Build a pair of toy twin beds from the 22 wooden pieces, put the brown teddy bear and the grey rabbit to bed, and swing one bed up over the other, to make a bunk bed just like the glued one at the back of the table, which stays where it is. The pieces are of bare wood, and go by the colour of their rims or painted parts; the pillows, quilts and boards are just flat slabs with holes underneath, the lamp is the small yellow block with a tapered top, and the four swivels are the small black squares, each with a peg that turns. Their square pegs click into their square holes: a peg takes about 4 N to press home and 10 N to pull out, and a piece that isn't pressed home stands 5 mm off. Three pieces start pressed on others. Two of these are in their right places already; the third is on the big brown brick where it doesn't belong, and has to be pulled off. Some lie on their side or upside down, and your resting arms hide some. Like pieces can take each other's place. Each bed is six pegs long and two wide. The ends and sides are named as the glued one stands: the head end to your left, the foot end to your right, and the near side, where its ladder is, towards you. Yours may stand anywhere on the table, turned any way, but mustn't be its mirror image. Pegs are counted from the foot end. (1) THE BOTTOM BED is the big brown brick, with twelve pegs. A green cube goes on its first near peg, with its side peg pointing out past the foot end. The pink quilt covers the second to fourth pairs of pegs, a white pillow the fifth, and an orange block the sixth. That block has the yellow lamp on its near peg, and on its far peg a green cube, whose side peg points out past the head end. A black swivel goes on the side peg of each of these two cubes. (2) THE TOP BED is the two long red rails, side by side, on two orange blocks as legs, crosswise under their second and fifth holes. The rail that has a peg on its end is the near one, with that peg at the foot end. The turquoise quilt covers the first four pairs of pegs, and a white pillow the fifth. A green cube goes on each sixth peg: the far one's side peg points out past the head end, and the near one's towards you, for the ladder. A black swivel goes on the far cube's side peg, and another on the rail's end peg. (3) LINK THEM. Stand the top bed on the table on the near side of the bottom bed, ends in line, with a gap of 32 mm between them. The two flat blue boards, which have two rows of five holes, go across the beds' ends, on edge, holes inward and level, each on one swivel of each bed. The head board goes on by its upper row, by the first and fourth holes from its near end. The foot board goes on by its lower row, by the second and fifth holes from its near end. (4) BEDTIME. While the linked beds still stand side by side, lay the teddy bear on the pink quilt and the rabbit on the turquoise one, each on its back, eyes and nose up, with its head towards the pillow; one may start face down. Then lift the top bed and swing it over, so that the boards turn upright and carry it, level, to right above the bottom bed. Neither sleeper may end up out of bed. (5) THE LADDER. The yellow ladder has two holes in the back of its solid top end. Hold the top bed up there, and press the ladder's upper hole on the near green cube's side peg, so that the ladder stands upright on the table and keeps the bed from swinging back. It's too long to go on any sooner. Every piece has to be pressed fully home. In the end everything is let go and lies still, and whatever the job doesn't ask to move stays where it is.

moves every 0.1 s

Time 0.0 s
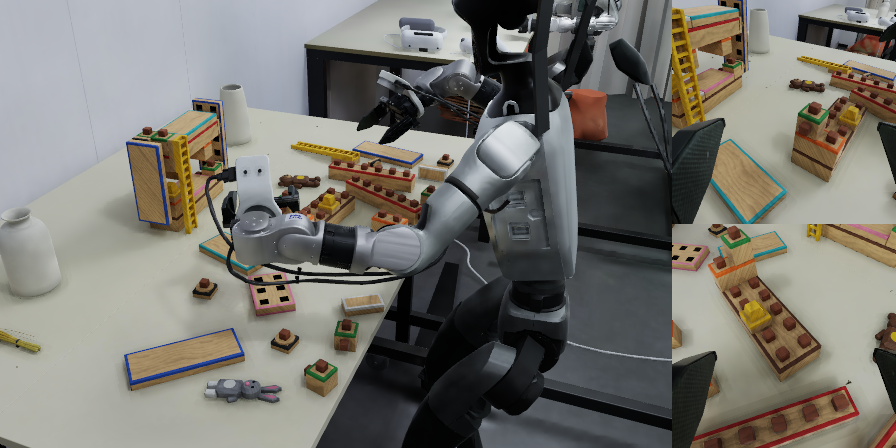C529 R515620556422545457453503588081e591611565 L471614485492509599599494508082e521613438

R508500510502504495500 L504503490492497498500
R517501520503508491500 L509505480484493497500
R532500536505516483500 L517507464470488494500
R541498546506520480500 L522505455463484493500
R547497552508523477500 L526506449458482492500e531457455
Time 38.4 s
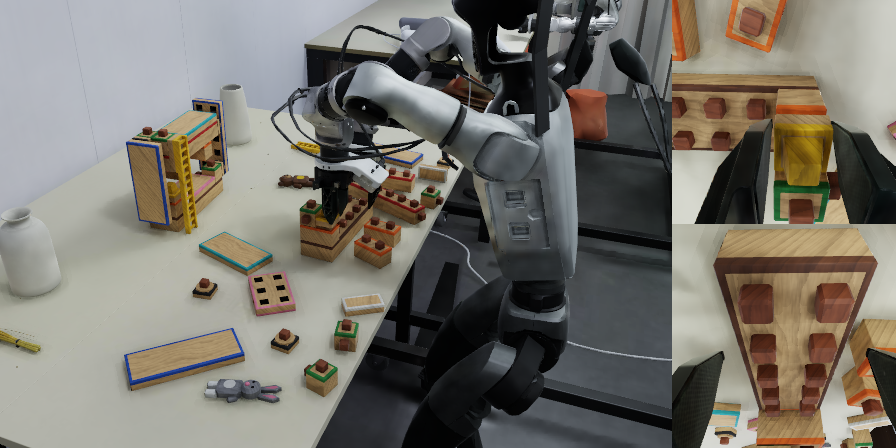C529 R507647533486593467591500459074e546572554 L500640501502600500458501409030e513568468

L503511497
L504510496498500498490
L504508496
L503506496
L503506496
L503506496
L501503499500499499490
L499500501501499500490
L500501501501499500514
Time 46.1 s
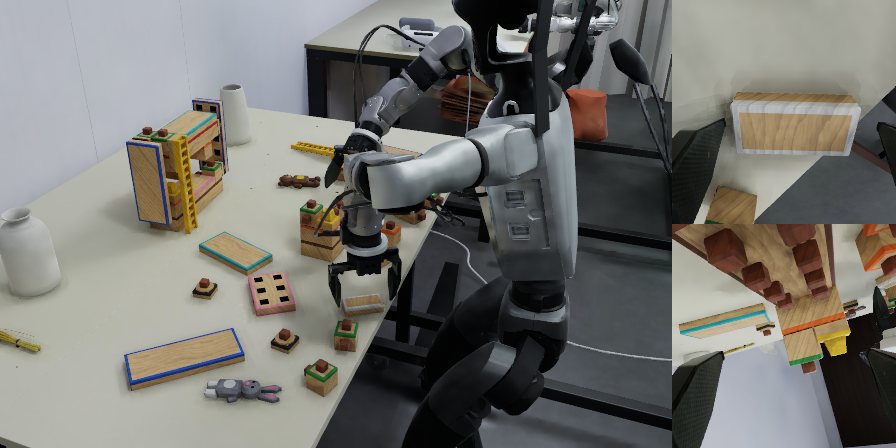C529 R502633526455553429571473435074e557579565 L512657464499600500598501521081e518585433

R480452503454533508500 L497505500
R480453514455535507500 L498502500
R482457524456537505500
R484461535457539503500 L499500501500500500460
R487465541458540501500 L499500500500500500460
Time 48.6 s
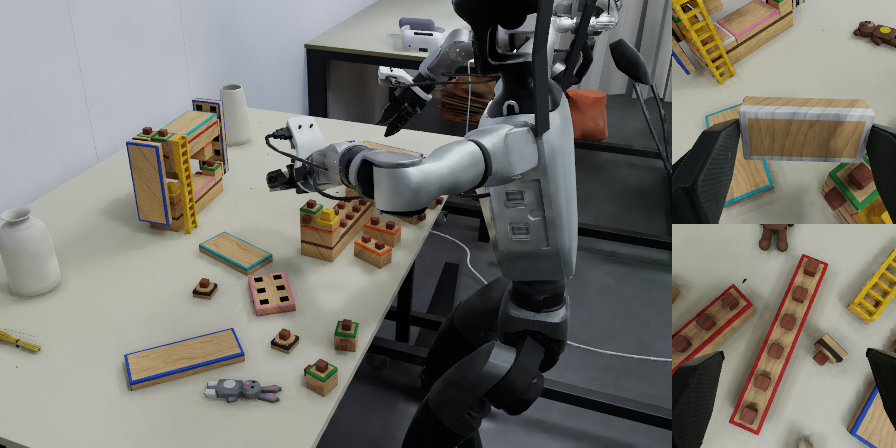C529 R524626582437577499496498600074e592574567 L478620509456549576589510545063e519584433

L523514542484538491490
R501501499 L527522529475539492490
L527527515467536495490
L527527509463534498490
L518527495459527504490
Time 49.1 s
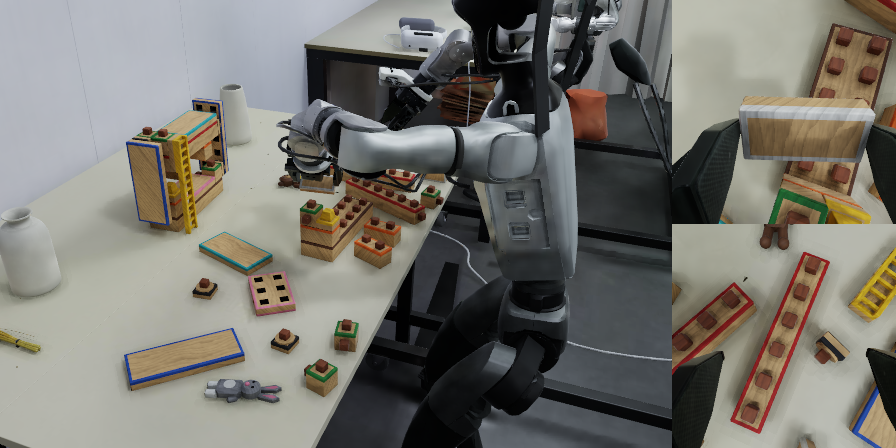C529 R524626581437578499496499600074e592574567 L493632521505581558598506482063e510581455

L516528489456523507490
L508527482457514511490
L504528479459509514490
L498522482472503511490
L495514488484500508490
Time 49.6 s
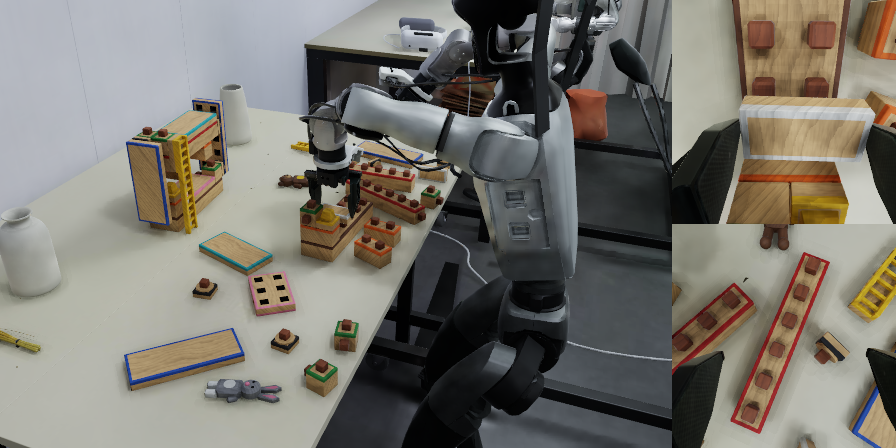C529 R524626581437577499496499600074e592574567 L499645515502600504591500458063e512578477

L492505494494498504490
L495501497498499502490
L496498499
L498497500
L498497500
L498497500
L498497500
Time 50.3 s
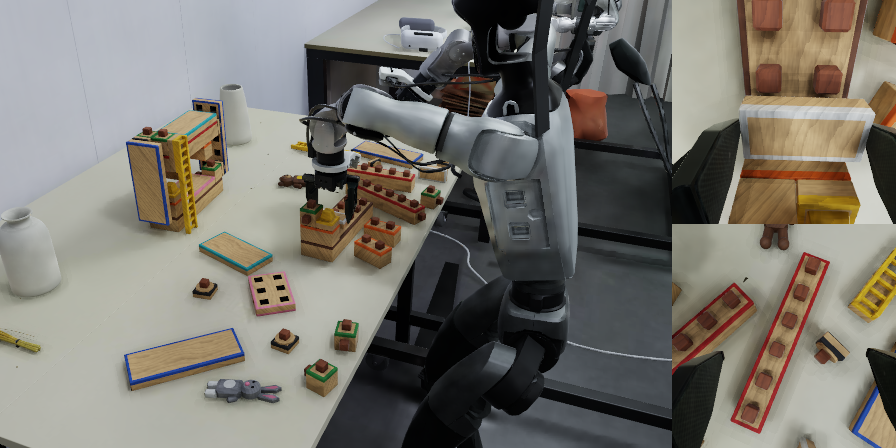C529 R524626581437577499496499600074e592574567 L498646514499600500591501459063e512579478

L499497501
L499497501
L499498501
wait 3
L498500498
L497502496
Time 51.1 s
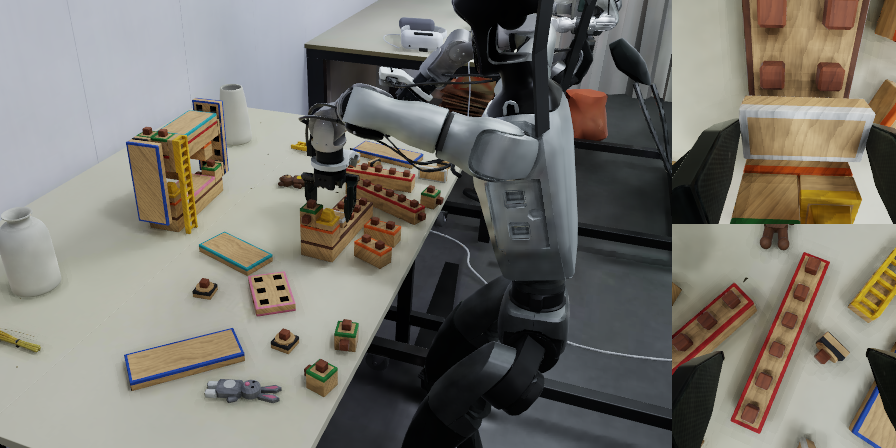C529 R524626581437577499496499600074e592574567 L497646514498600501591502459063e512579478

L497503494
L497504493
L499504494
L501504497
L502504498
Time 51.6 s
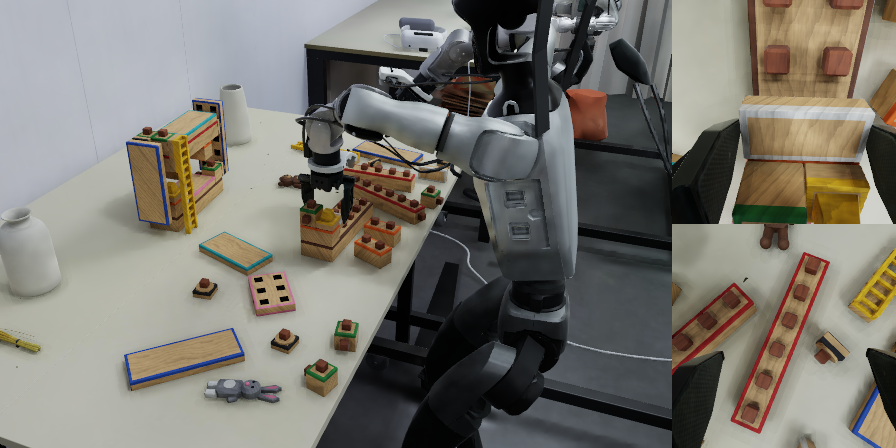C529 R524626581437577499496499600074e592574567 L496645512498600501591502459063e512578476

L502504498
L502503498
L501503498
L500502499
hold
hold
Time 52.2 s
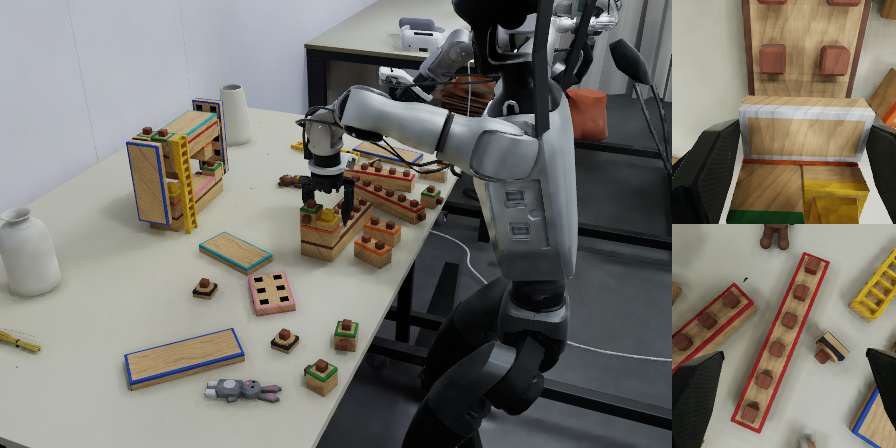C529 R524626581437577499496499600074e592574567 L496646512499600500591501459063e512579476

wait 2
L500501500499499500490
L499502500
L499502500
L500502500
L500503500
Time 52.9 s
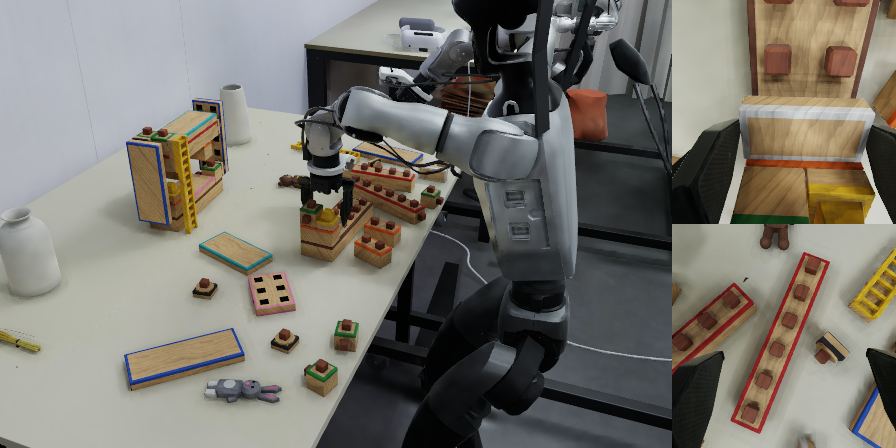C529 R524626581437577499496499600074e592574567 L496647512499600500592501460063e512579477

L501504500
L500504500
L500503500
L500502500
hold
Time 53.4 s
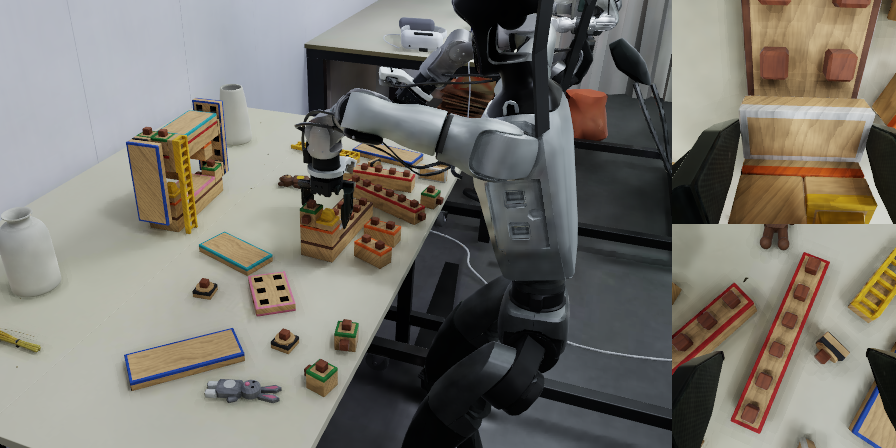C529 R524626581437577499496499600074e592574567 L496648512499600500592501460063e512580477

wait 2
L502507498
L504514496498500498490
L506514495497500497490
L508514494497500496490
L507511494497500497490
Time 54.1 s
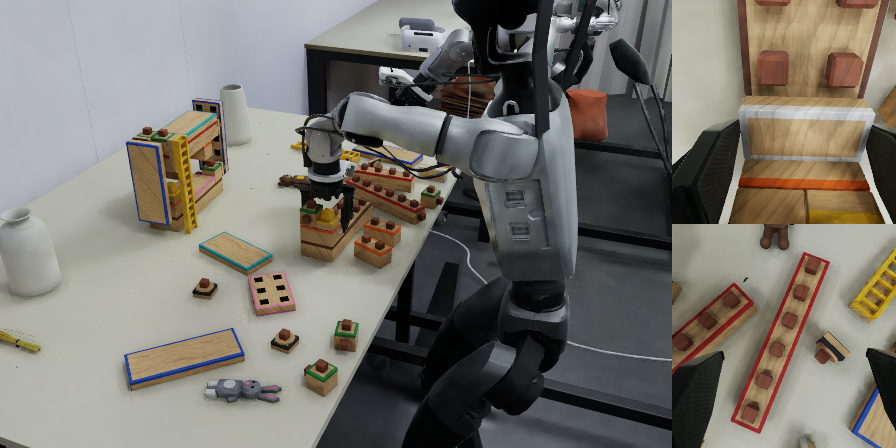C529 R524626581437577499496499600074e592574567 L496650512499600499592501460063e511581478

L508510494497500497490
L507510494498500497490
L508510494498500497490
L503505497499500499490
L499500501500500501490
L499500500500500501514
L500501500500500500512
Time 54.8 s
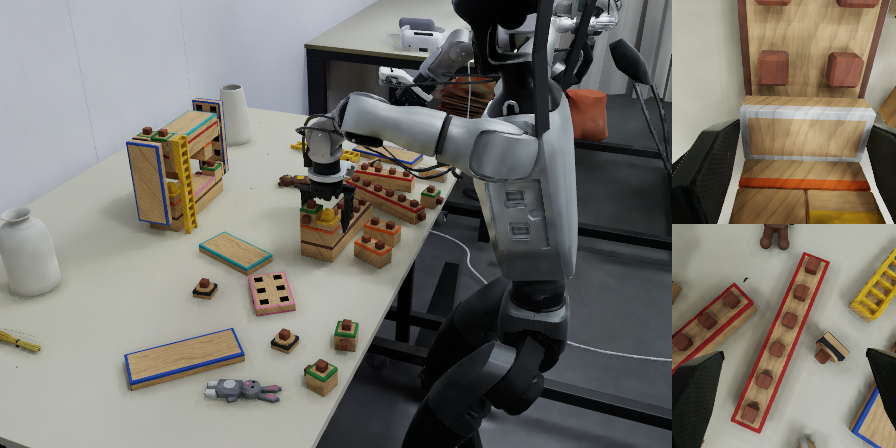C529 R524626581437577499496499600074e592574567 L496650512498600499592501460069e512581478

L501501500500500500509
hold
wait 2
L502491501
L501482501
L501475501
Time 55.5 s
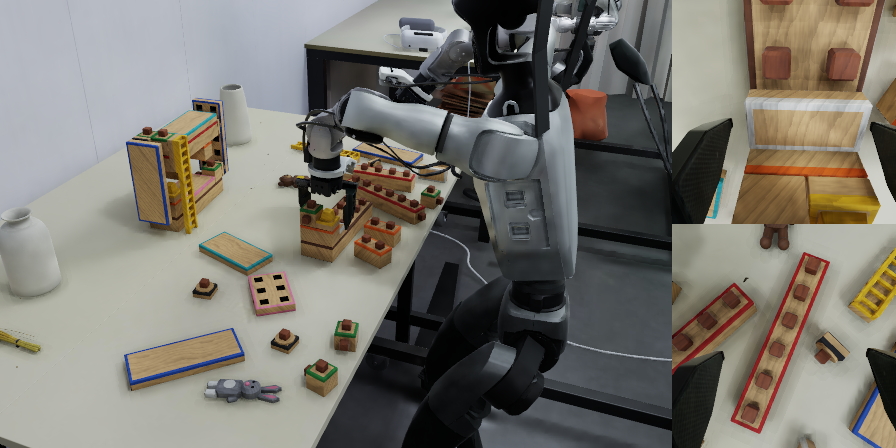C529 R524626581437577499496499600074e592574567 L496647512497600499591502459074e512580477

L501474500
L501483500
L501492500
L501497500
L500497501
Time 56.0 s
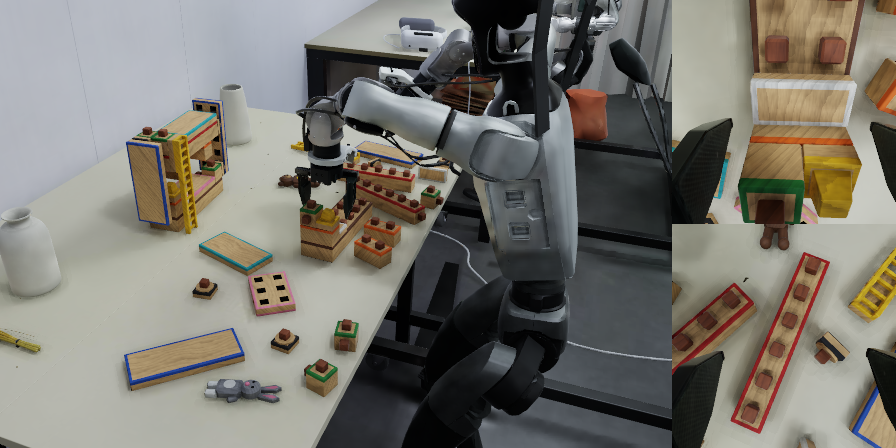C529 R524626581437577499496499600074e592574567 L496642511498600498591502459074e512576477

L500497501
L499497501
L499497501
L500498501
hold
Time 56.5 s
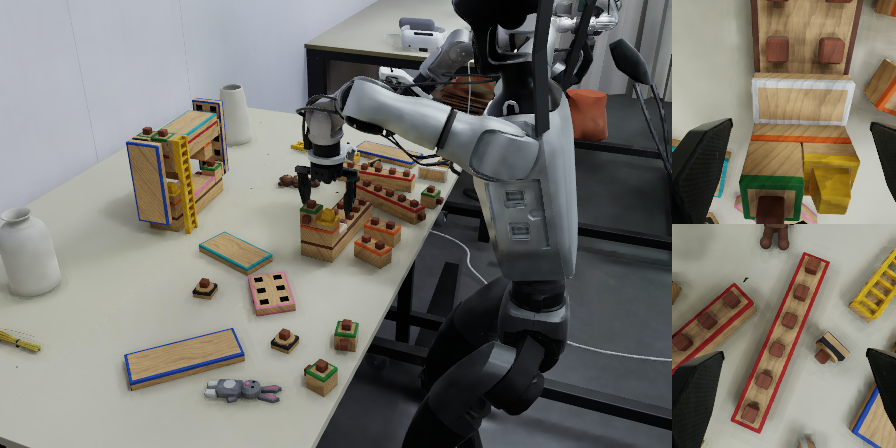C529 R524626581437577499496499600074e592574567 L496642512498600499591502460074e512575476

hold
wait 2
L499486497504499495500
L498472493508497490500
L497453485519493481500
L496443478528490474500
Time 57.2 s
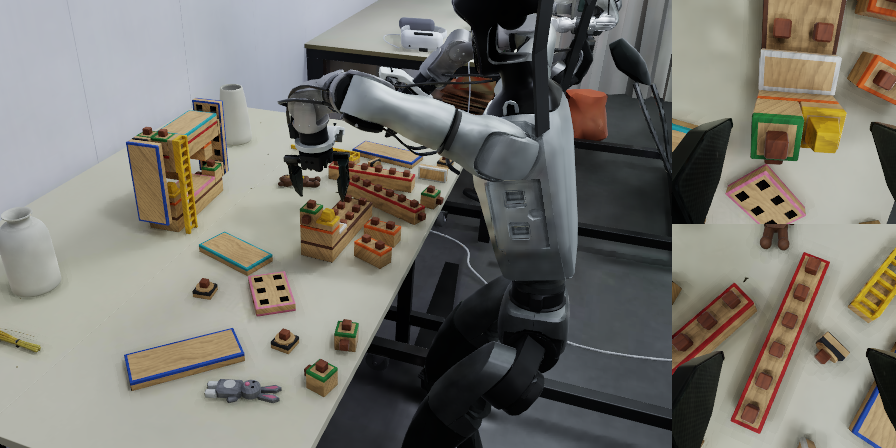C529 R524626581437577499496499600074e592574567 L493630507511598515595494468074e512572466

L491449469535485474508
L486460464538480477508
L481486455536476486505
L476503451533473494500
L477524452524475504500
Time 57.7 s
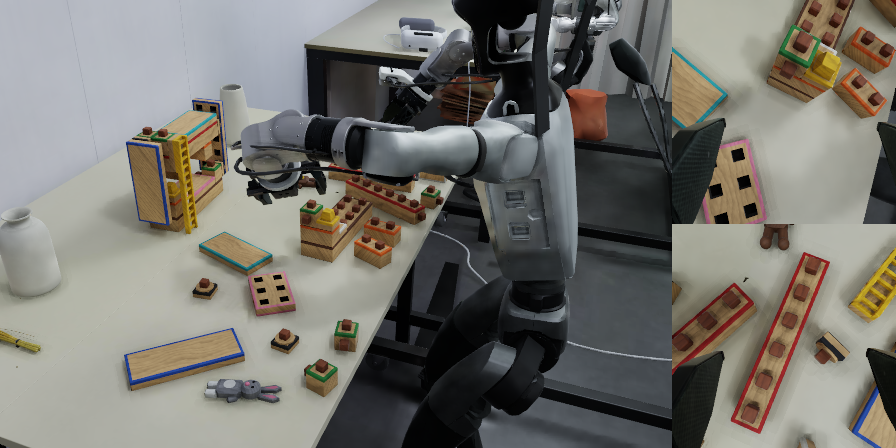C529 R524626581437577499496499600074e592574567 L484621485513573567598481502081e517577436

L477537455517477510500
L480548458510482514500
L482555462506485515500
L486549471502490513500
L489539479501493511500
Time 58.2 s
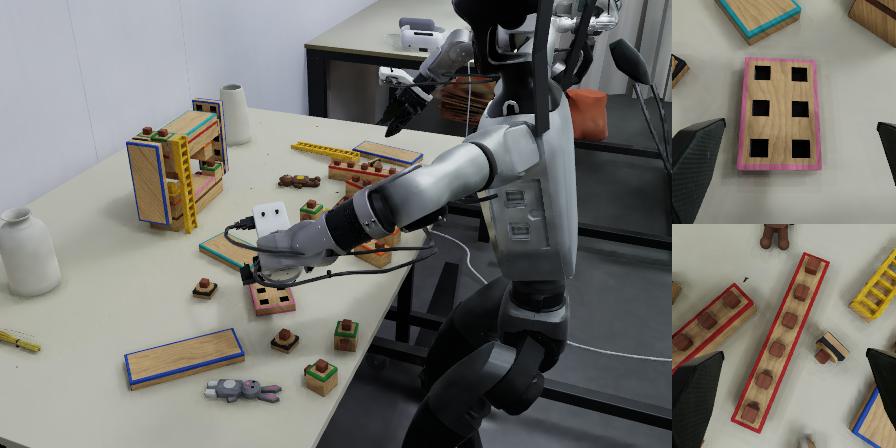C529 R524626581437577499496499600074e592574567 L477644467484566574597496525081e523588427

L494520491501497507500
L497509495501498503500
L499502498
L501504498
L503504499
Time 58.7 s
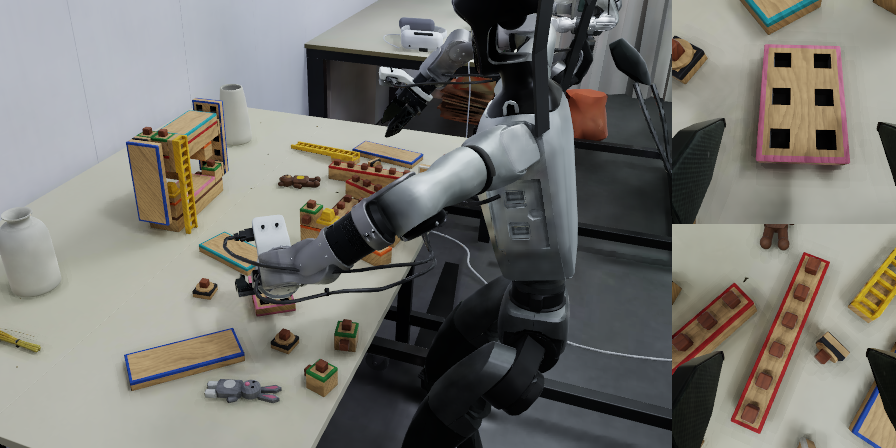C529 R524626581437577499496499600074e592574567 L474646465479564574596501527081e522591428

L503504499
L503503500
L502502500
hold
hold
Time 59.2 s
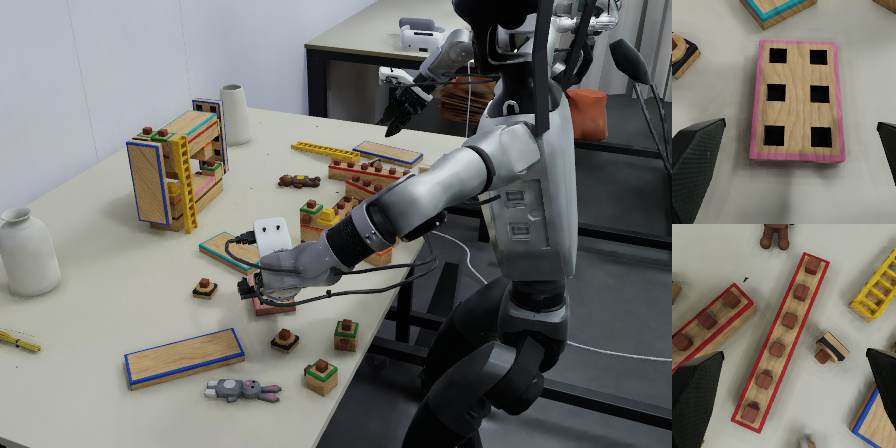C529 R524626581437577499496499600074e592574567 L475647465480564574596500527081e522591428

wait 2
R499500485494493501500 L500506502
R497500470489487503500 L499512504
R495499445478479507500 L497519505
R495500427469475510500 L495521506
R494498416460477515505 L495518504
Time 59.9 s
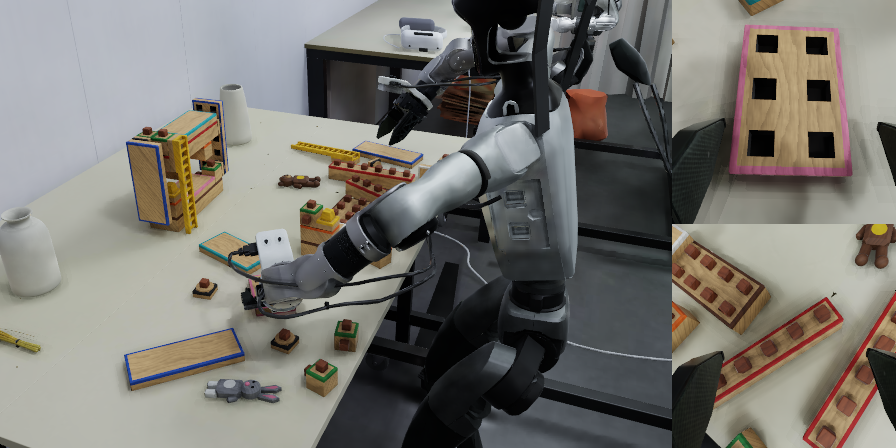C529 R523627562436566462471525592075e591576568 L476655468482564574597498526081e520596430

R494496414456482518505 L494512502
R494493416453492520500 L495506500
R493491420452499521500 L496503500
R494489424452508521500 L497500499
R493489430454515520500 L498499500
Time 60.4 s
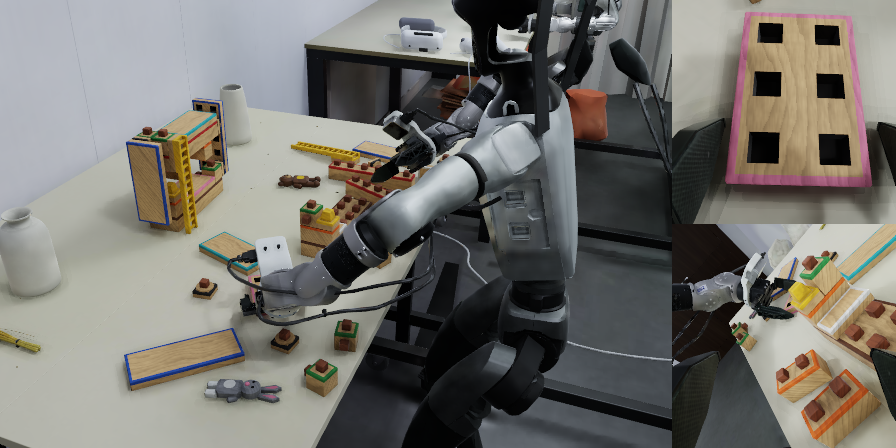C529 R521628525428505431452569554078e585593570 L475657469481564574596499526081e520599432

R495489448464517516500e499579480 L498499499499499501460
R498490461475515513500e505567472 L499499500499499501460
R499492481489508509500 L499499499499500501460
R499491491497503506500 L499499499499500501460
R502496497 L499499499500500501460
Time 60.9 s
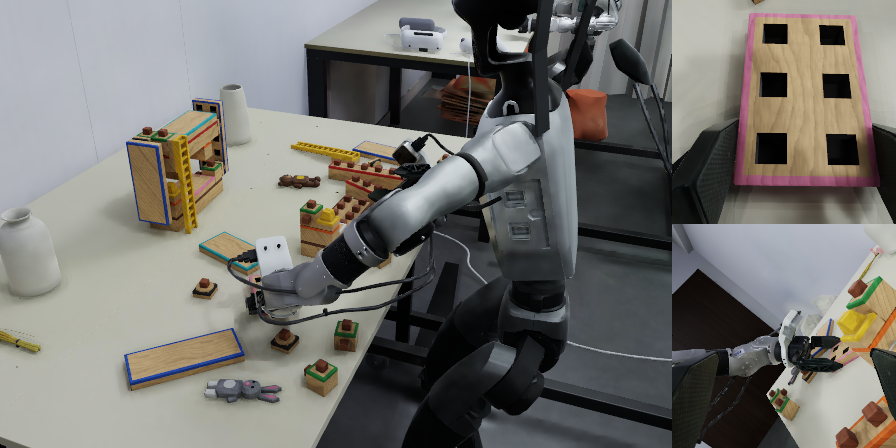C529 R519626513419477447451576542078e585616563 L475657469480565574596500527064e520598432

R504496495 L499500500500500500460
R504495494
R504496494
R503498495 L500494500
R502499497 L500488501
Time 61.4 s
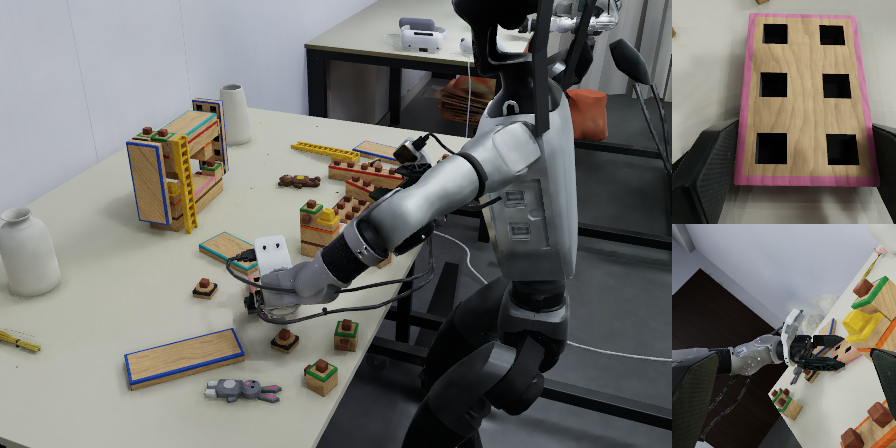C529 R519625512419476446450576541078e585615563 L474656468479565573596500527064e520597431

R502499497 L507471506504502494490
R501499498 L514459511507504489490
L529449524514508478490
L537445534520510471490
L545446541526511465490
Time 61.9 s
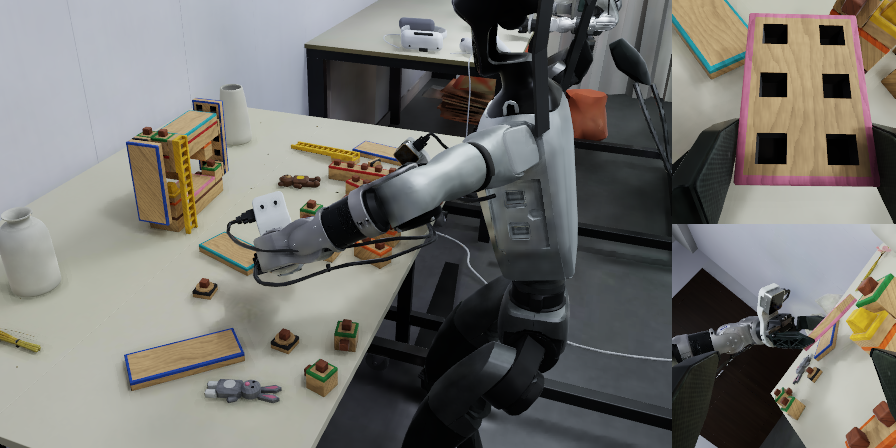C529 R520625511420476446450576541078e585616563 L483636476500554584595473517064e521588429

L547448542529511462490
L550457545532511461490
L551463547534511462490
L553478549536509465490
L553490547535506467490
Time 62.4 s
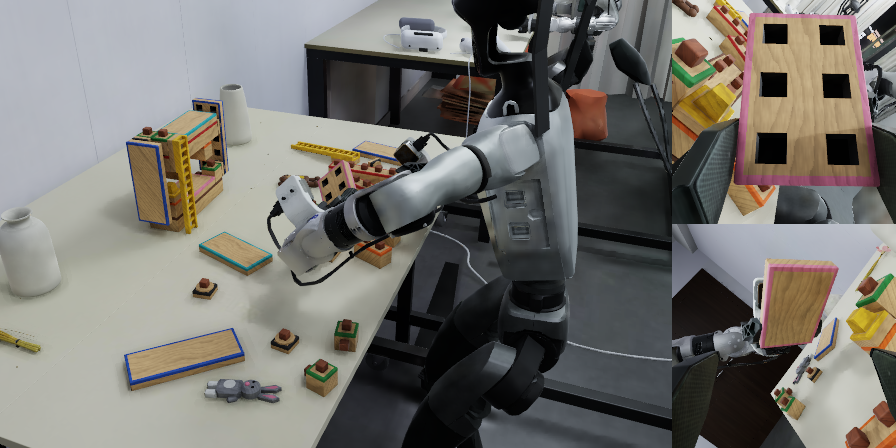C529 R520625511419476446450576541078e585616563 L506624496530502595564426481064e520592431

L541499538529502476490
L527500530523499486490
L511497517514498496490
L504496507507499499490
L499496501503499500490
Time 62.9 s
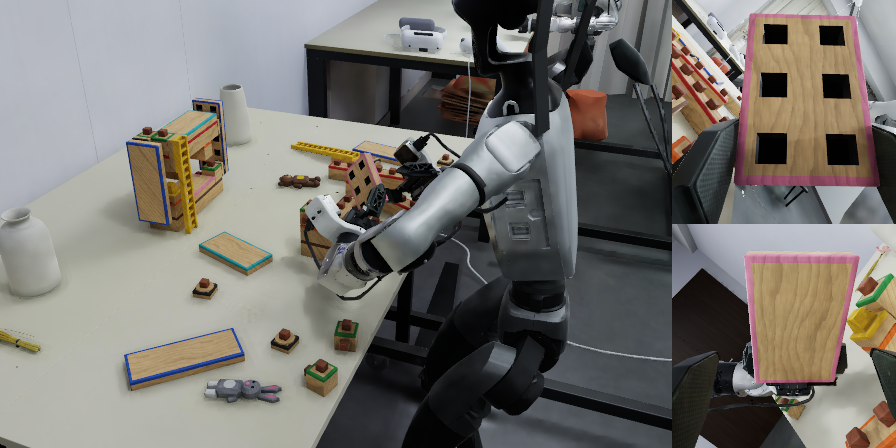C529 R520625511419476446450576541078e585616563 L515625505528474593551422463064e521606433

L501496501
L501496501
L502496501
L502497501
L502498501
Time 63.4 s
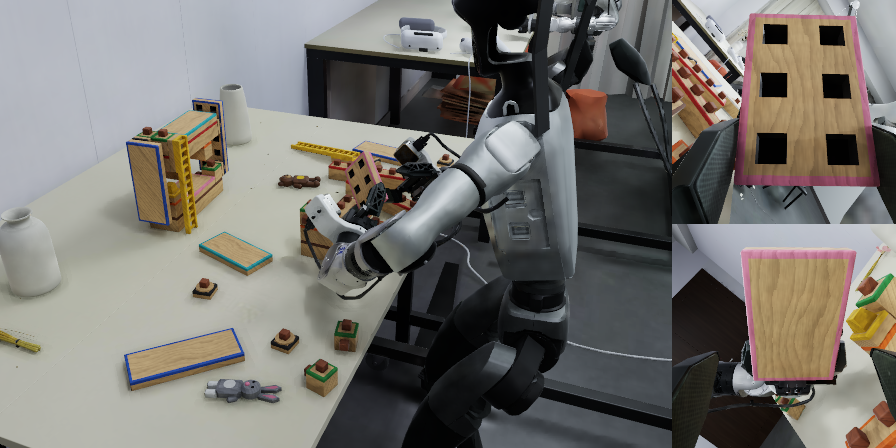C529 R520625511419476446450576541078e585616563 L515625505528473592551423462064e521607433

hold
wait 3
R495499497
R489498493499499500500
R483496489
R479496488499499500500
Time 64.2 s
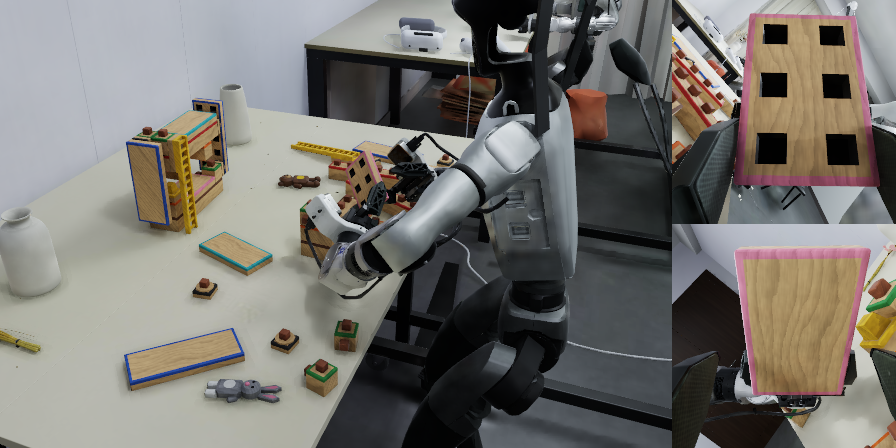C529 R516624508420474445448576539078e582618562 L516624505528472592550423462064e521607433

R482497491
R486498495
R491500498
R493499499
R496499500
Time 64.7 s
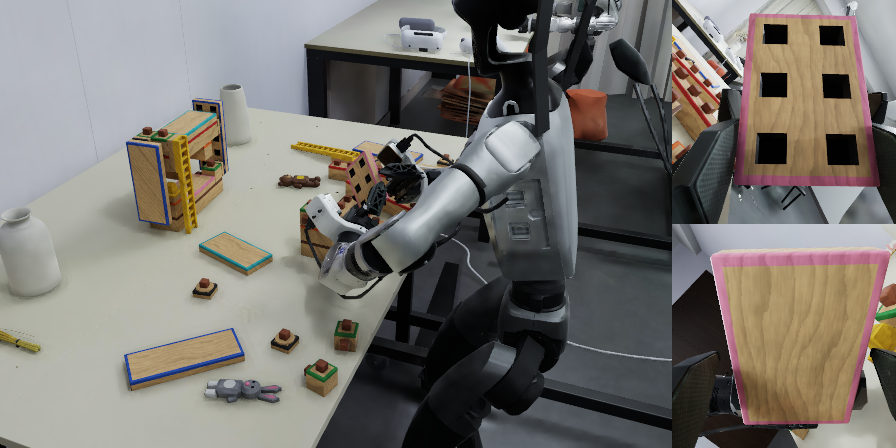C529 R512623505420474445449577538078e578619560 L516624505528472592550423462064e521607433

R497499501
R498499501500501500460
R498499501500501500460
R498498501500500500460
R499498501500500500460
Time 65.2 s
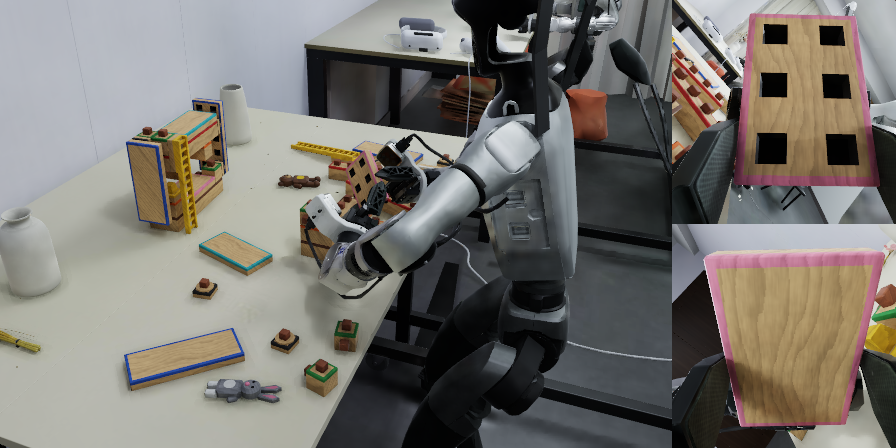C529 R511623506420475445449577539063e578619560 L516624505528472592550423461064e521607433

R499498501500500500460
R499499501500500501460
hold
hold
hold
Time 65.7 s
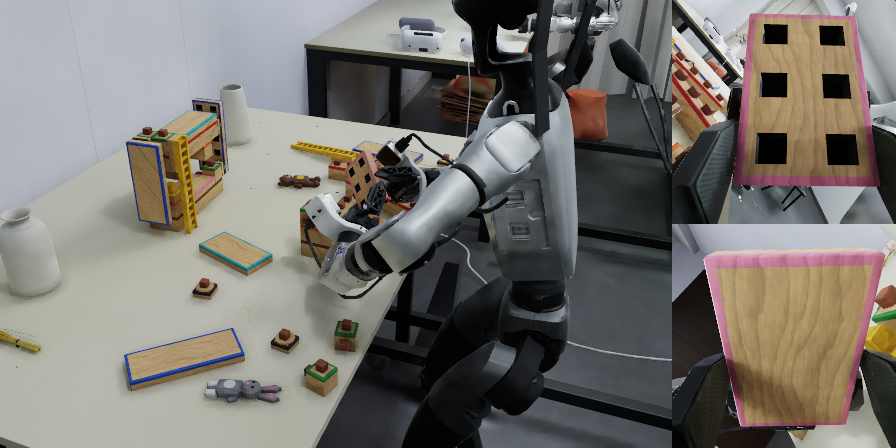C529 R511623506420475445449577539063e578619560 L515624506527472592550423461064e521607433

hold
L500500500500500500514
L500500500500500500513
L500500500500500500511
R501501499
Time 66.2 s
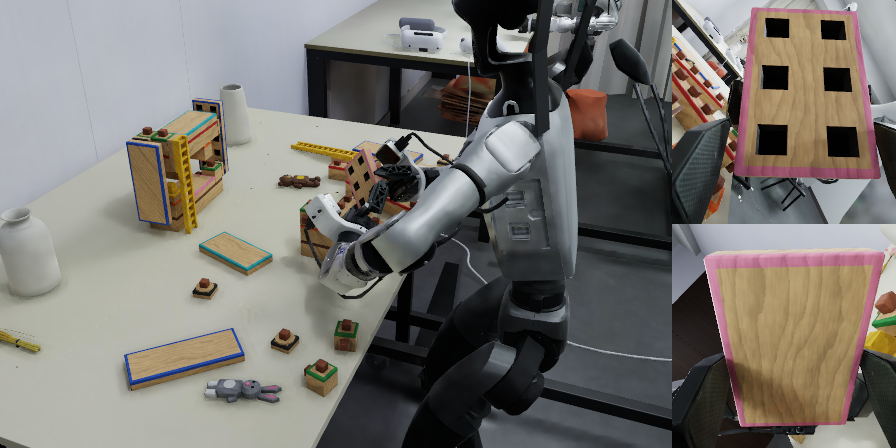C529 R511623506420474446449577539063e577619561 L515624506527472592550423462075e521607433

R501501498
R501501498
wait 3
L498502495
L497503489
R499501502508496498490 L494506480
R498501506517491496490 L492508474
R495504512531484492490 L492509476e508506494
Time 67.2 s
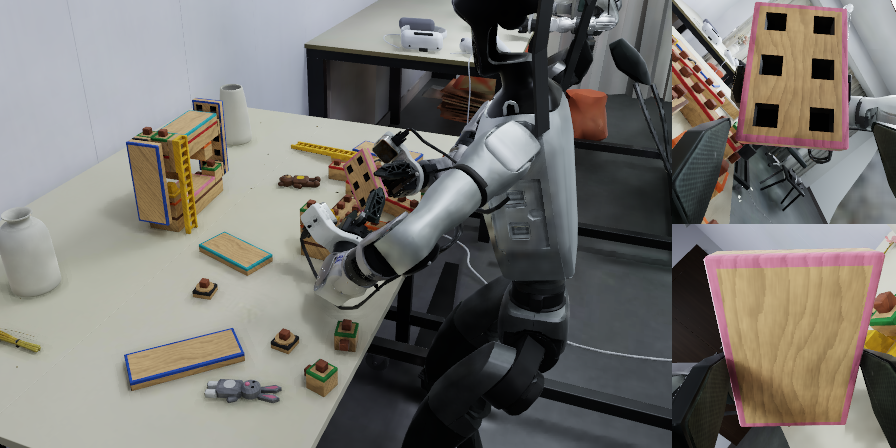C529 R510623507424485436447571546063e575613564 L514626499527471592550423461076e522607432

R494507514539479488490 L493508480e509507494
R493511516544477486490 L495503489
R495516516545477484490e481457505 L496498496
R494519521546478484490e474468497
R493520526547479485490
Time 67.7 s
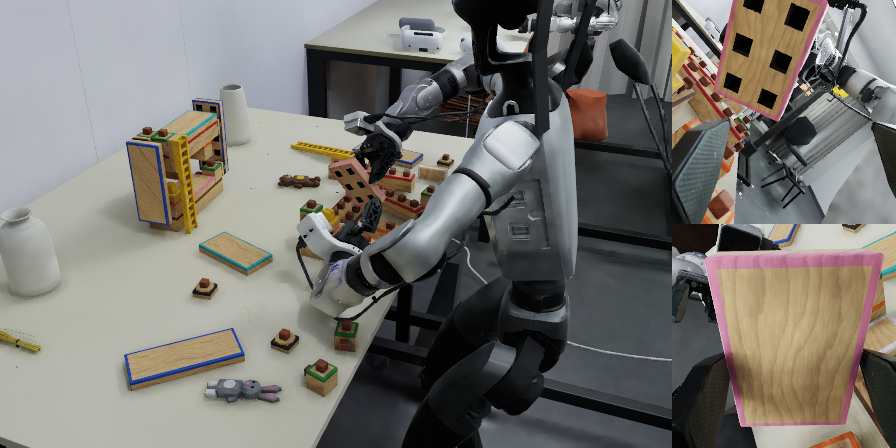C529 R508627513455546424434540563063e565591568 L512627496527472592550423461076e524609431

R491517527548478487490 Le506507498
R493521531549480486490 Le507509498
R492524534549481486490 L498499500
R490522536549482488490 L497498501
R489524536547484489490
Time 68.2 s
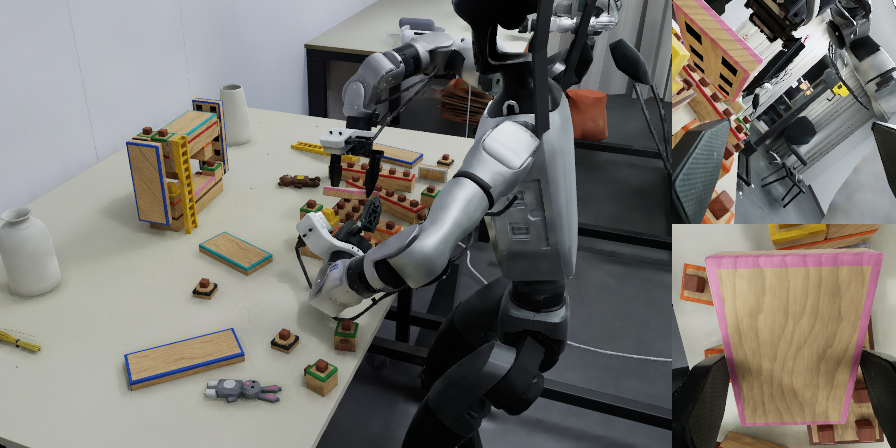C529 R505636520492594467414510550063e545579555 L512627495528471592551423461076e526610430

R489522533544484491490 L501502500
R490518527530491494490 Le507508499
R490513520518496498490 Le507509499
R491504513507501501490
R493499505503501502490 L498498500
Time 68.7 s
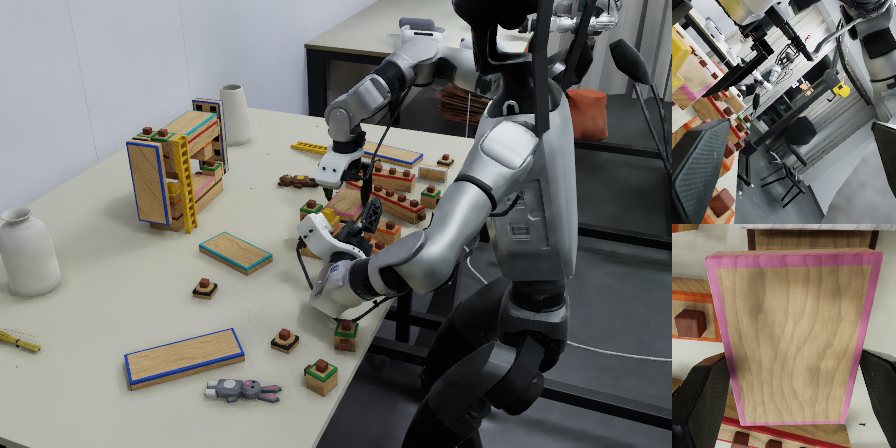C529 R504644528502600502408501538063e537579543 L512627496527472592550423461076e527612430

R494496504501502502490
R494495503500502502490
R494495502500503502490
R494495502499503503490
R495495501500502502490
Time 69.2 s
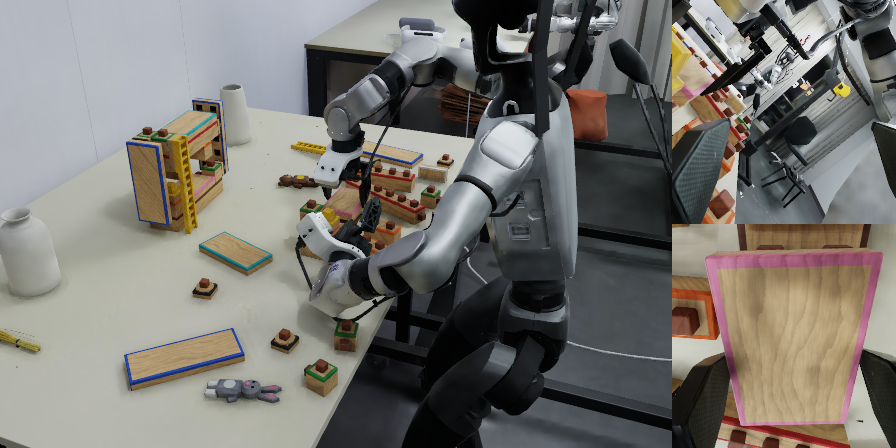C529 R503644528501600502408500539063e537579543 L512627495528472592551423461076e527612430

R497496499
R498498500
hold
hold
hold
R499502498
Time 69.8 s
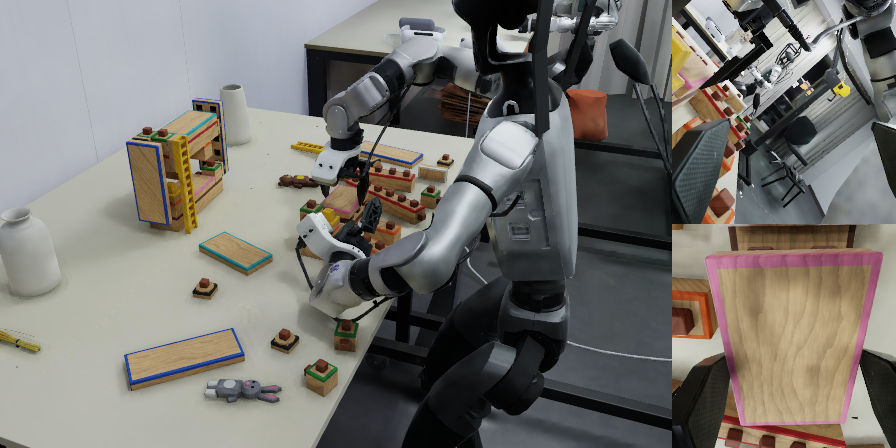C529 R502643529500600502408499540063e537579542 L512627495527472592550423461076e528612430

R498504497499501501490
R498505496
R498506495
R498504497
R499502498
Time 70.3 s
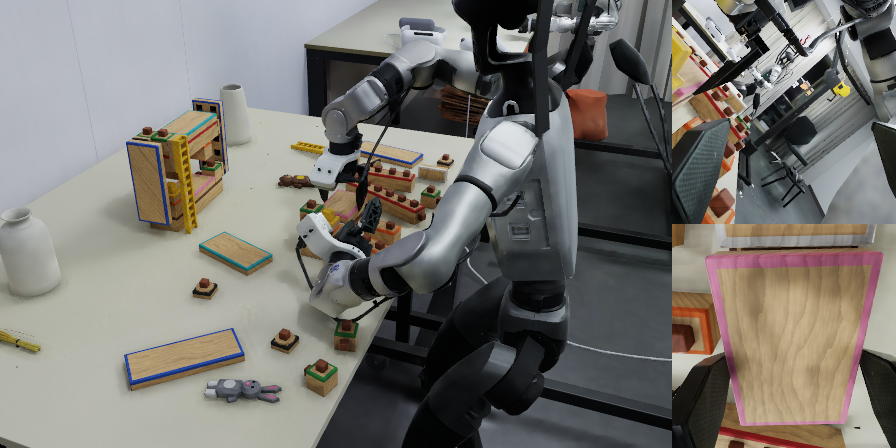C529 R502644527500600502409499540063e536580541 L512627495527472592550423461076e528612430

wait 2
R500503500
R499504500
R499504500
R499504500
R500504500
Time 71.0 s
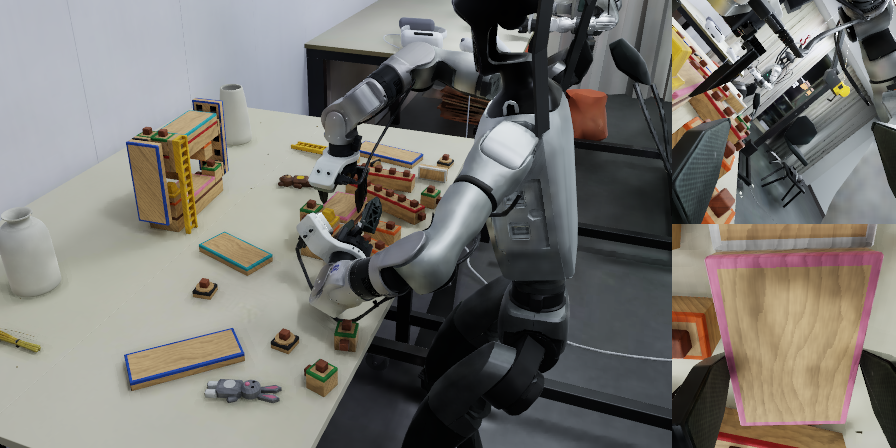C529 R501645527500600501409499541063e536581541 L512627495527472592550423461076e528612430

R501505500
R501504500
R501502500
hold
hold
R507512499500500497490
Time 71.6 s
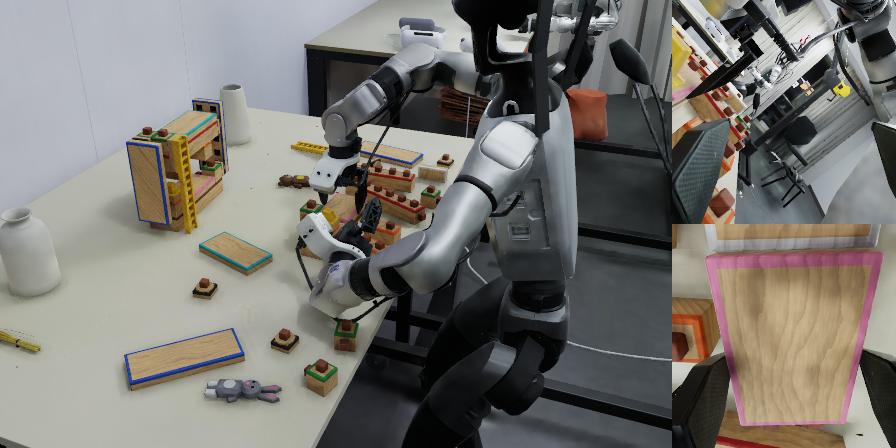C529 R501646527500600501409499541063e536581541 L512627495527472592550423461076e528612430

R513523499499500494490
R517526499499500492490
R522531499499500489490
R521529498499499490490
R520527498500499491490
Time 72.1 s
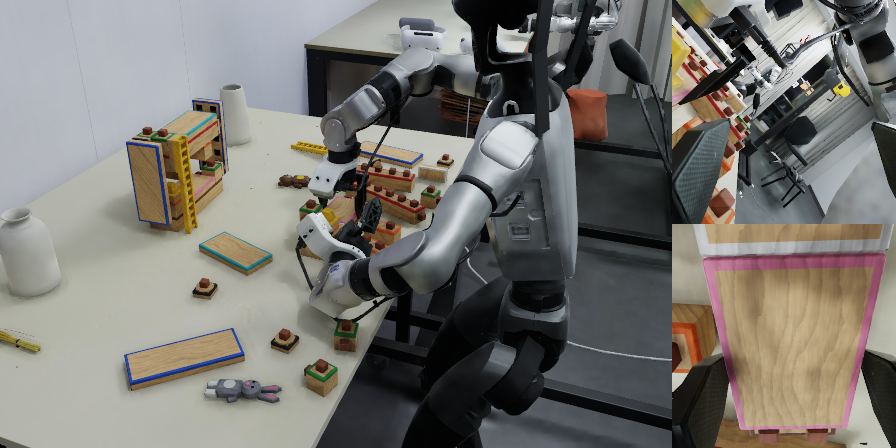C529 R501649527500600501409500541063e536583541 L512627495527472592550423461076e528612430

R500500500500500500490
R500500500
R504504499
R503504499
R503503499500499499490
R503502499
R503502499500499499514
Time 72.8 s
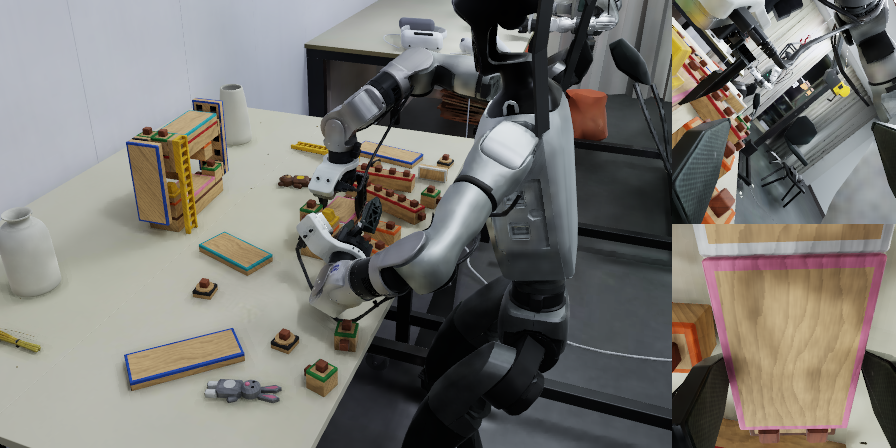C529 R501649527500600501409500541063e536583541 L512627495527472592550423461076e528612430

R503502499500499499510
R503502499500499499508
hold
hold
hold
R500492501
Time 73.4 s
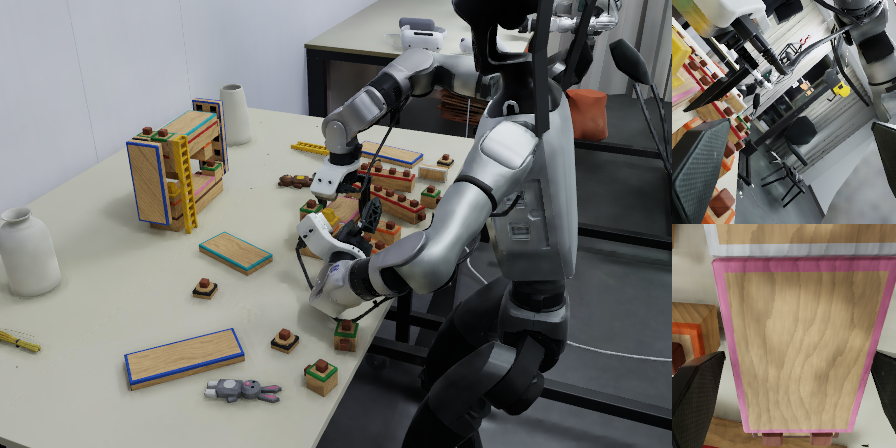C529 R502649526501600502408500540072e536583541 L512627495527472592550423461076e528612430

R500483500
R500476500
R501475500
R501484500
R501493499
